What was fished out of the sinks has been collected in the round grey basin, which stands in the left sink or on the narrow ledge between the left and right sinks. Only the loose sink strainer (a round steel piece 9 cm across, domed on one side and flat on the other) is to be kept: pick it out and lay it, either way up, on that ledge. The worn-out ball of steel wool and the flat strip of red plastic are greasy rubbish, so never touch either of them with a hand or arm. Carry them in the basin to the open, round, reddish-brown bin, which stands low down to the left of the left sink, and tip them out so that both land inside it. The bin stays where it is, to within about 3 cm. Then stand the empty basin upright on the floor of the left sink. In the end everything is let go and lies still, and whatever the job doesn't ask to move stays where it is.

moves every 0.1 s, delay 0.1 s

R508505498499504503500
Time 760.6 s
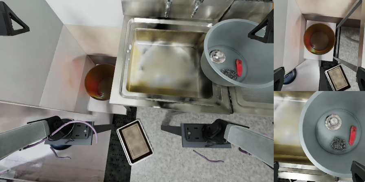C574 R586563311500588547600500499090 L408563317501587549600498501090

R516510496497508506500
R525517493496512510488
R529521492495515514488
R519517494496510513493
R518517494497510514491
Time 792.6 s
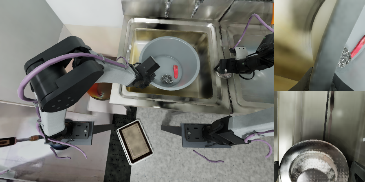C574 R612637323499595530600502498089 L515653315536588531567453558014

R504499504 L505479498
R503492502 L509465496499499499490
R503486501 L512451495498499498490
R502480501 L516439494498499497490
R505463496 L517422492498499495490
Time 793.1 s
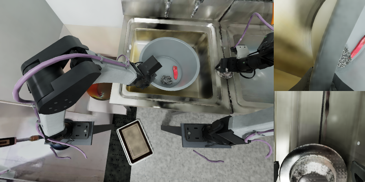C574 R613636324500595530600501498089 L514650313532591528568458560014

R503466495 L518430497500499492490
R506453492 L521418496500500489490
R501467492 L522430502502500488490
R504459486 L518420496501502488490
R501470487 L518431499502502487490
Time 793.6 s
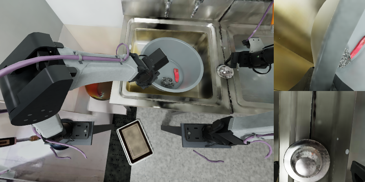C574 R617625324502595532600499497089 L514637308528594521571465562014

R505457484 L513420491500504487490
R500467488 L515431496501504487490
R505457484 L505425489500510488490
R508449481500498503500 L495421481499516488490
R504458484500498503500 L497431485500514488490
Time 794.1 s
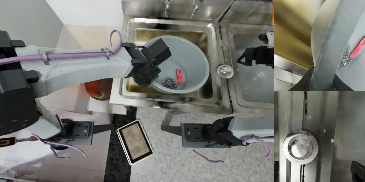C574 R624611320502595530600499496089 L511622302529595514574469559014

R497471488500498503500 L491436488502517488490
R485489490499497504500 L484446488502520490490
R484496493499497504500 L481452491504520491490
R487495497500498503500 L473453501506519491490
R488494498501498503500 L471453507508518491490
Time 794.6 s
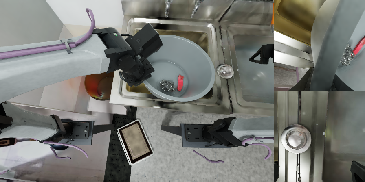C574 R627605317502596530600499496089 L502609298532595507584469545014

R490494499501498502500 L470454511508519490490
R493495500 L481460507507516490490
R496497500 L482462507507516490490
R498500500 L480463507506516490490
L475461509506518490490
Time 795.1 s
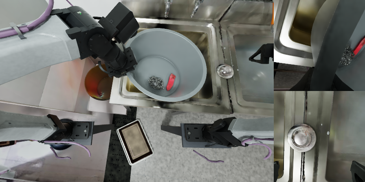C574 R624603317500595531600501498089 L489603303531595505590469530014

L481462509506514489490
L482460510507514489490
L484458511508515489490
L480455514508516488490
L487457512508513488490
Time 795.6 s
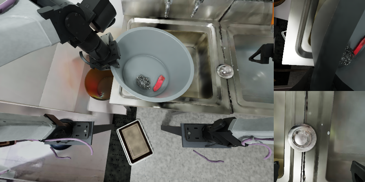C574 R624603317500595531600501498089 L474599308529596503594471519014

L485458512509514489490
L483459511509515490490
L478459513509516490490
L485463510508512490490
L485466511508512491490
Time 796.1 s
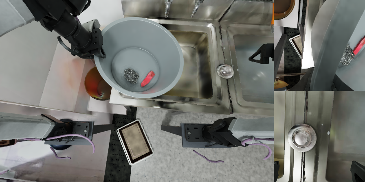C574 R624603317500595531600501498089 L461593316528596506595471507014

L484468511508514492490
L478468514508515494490
L484473512506512493490
L484477513506512494490
L482479512506513495490
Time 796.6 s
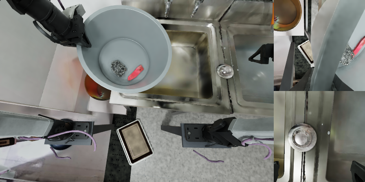C574 R624603316500595531600501498089 L450588322527596509596473495014

L476478515507514496490
L481478512506511495490
L481480512507511496490
L480481512507513496490
L475482515507514496490
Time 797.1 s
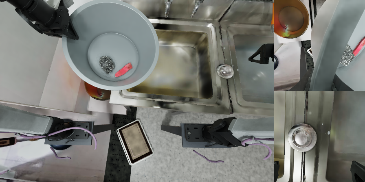C574 R624603316500595531600501498089 L438585329524596512596478481014

L481483512506511496490
L481485512506511496490
L481486512506513496490
L476487516507514497490
L482488511505511496490
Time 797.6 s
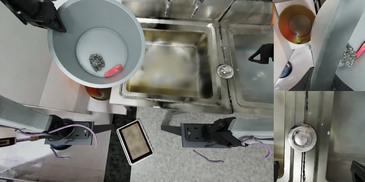C574 R624603317500595531600501498089 L425585338521597515593484468014

L483491512505512496490
L484494514505514496490
L479497518506515497490
L486495510504511496490
L487499511504511497490
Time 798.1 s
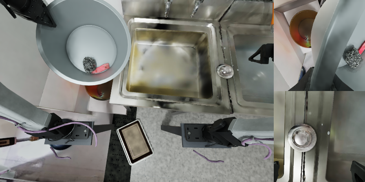C574 R624603317500595531600501498089 L412588346519597516589490455014

L488501514504513497490
L483505520505514498490
L487503515504511497490
L487507514503511498490
L489508515503512498490
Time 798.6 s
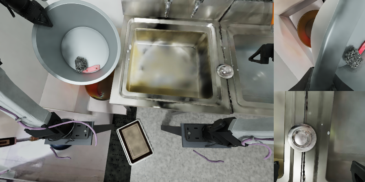C574 R624603317500595531600501498089 L405594352516597516583495444014

L488513519504513499490
L491509513503510498490
L491512513503510499490
L492512516503510500490
L491517521503511501490
